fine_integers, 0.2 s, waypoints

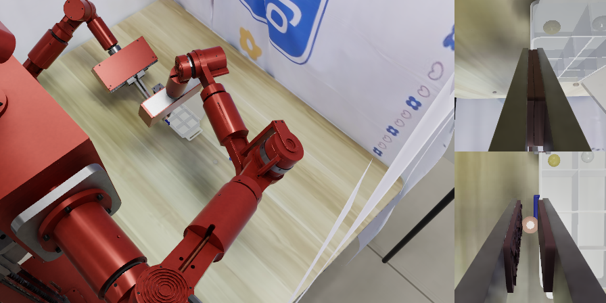R 344 85 63, 0 37 -93, 100 0 0, 9. L 353 149 37, 1 -80 -60, 100 0 2, 0. Camera -7 -528 1024, 35 37 -86, 73 -69 0
34391,8461,6291,-20069,-20181,-3954,942,35284,14921,3667,16728,16502,-8087,0

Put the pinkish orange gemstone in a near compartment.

34987,9118,6095,-20096,-20179,-3973,336,35159,15191,3318,16854,16676,-8032,0
